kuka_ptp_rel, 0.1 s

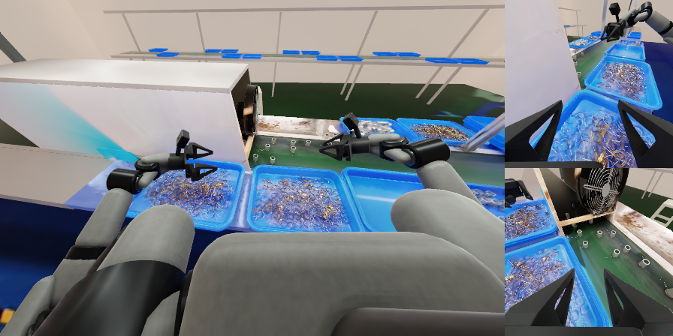R joints 16 54 35 -138 39 43 -57, 495 -222 162, 51 72 -47, 82 -58 0, 47. L joints 28 52 39 -134 45 20 -71, 439 204 148, 33 -91 -26, -94 -34 0, 89. Torso joints 529. Base. Camera 62 57 501, 69 0 -72, 0 -100 0

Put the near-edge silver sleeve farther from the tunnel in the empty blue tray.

R: GRIP(46.6)
SET_base({forward 2.5, left 0.8, turn_left 0.00})
